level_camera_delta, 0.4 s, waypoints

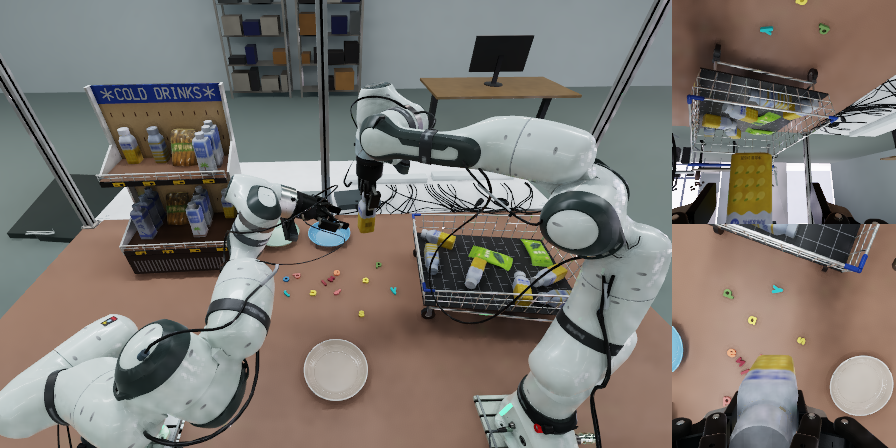R 91 564 808, 0 100 1, 23 1 -97, 46. L 21 603 807, 83 50 25, -27 -3 96, 78. Camera 996, 0 61 79, 100 0 0

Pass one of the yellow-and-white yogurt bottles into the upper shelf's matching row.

R490500510498498500460 L511489501497504497499
